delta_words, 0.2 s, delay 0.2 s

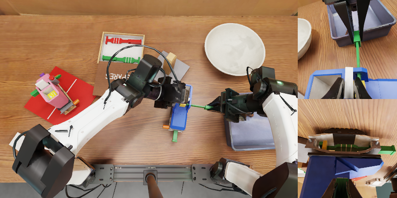R 230 661 175, -57 82 10, -16 0 -99, 11. L 122 618 198, 87 49 -4, -16 21 -97, 8. Camera 816, 1 95 30, 100 -1 0

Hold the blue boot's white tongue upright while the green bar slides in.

R left 9 up 1 away 1 tipnear 1 cw 1 tipleft 1 close 11 L right 5 near 7 cw 1 close 8
